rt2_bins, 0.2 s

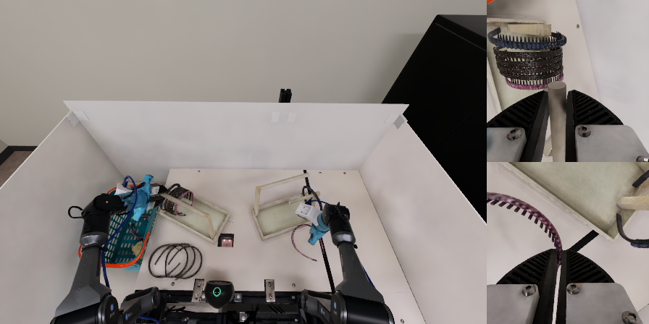R 252 -333 121, 21 -6 -98, 80 -56 21, 4. L 334 274 242, 63 -31 -72, 64 -31 70, 17. Camera -61 -38 923, 64 0 -77, 1 -100 1

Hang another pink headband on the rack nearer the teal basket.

0 130 145 133 130 120 132 255 128 128 128 128 128 128 255
